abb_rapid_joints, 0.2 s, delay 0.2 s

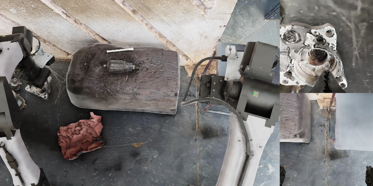R joints -13 76 98 -84 -7 -11, 271 -270 318, 48 2 -88, -1 -100 -2, 94. L joints 13 117 90 -64 1 27, 371 309 62, -2 -3 -100, -25 -97 3, 3. Camera -55 -81 963, 42 3 -91, 7 -100 0
T_ROB_R: MoveAbsJ [-13.1,75.8,97.9,-84.0,-7.0,-11.1], vmax, fine, tool0;
T_ROB_R: g_MoveTo 94.0;
T_ROB_L: MoveAbsJ [12.5,117.4,90.3,-64.4,1.5,26.7], vmax, fine, tool0;
T_ROB_L: g_MoveTo 2.8;

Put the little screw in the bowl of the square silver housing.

T_ROB_L: MoveAbsJ [12.9,118.8,88.3,-60.2,-0.1,27.6], vmax, fine, tool0;
T_ROB_L: g_MoveTo 0.0;
